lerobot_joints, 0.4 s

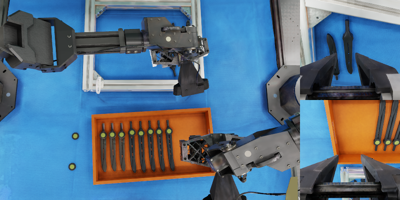R joints 28 4 18 -6 71 -63, -143 -152 125, 13 -1 -99, -6 100 -1, 38. L joints 8 49 -41 9 81 84, 112 -87 51, 16 2 -99, -22 97 -1, 29. Camera -162 16 787, 19 -4 -98, 1 -100 4
{"right_j1.pos": 28.1, "right_j2.pos": 4.3, "right_j3.pos": 18.2, "right_j4.pos": -6.0, "right_j5.pos": 71.2, "right_j6.pos": -62.7, "right_grip.pos": 59, "left_j1.pos": 7.8, "left_j2.pos": 49.3, "left_j3.pos": -40.9, "left_j4.pos": 9.2, "left_j5.pos": 81.5, "left_j6.pos": 83.6, "left_grip.pos": 44}

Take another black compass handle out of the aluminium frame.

{"right_j1.pos": 28.1, "right_j2.pos": 4.3, "right_j3.pos": 18.2, "right_j4.pos": -6.0, "right_j5.pos": 71.2, "right_j6.pos": -62.7, "right_grip.pos": 59, "left_j1.pos": 8.5, "left_j2.pos": 49.9, "left_j3.pos": -37.8, "left_j4.pos": 9.4, "left_j5.pos": 78.5, "left_j6.pos": 82.9, "left_grip.pos": 43}
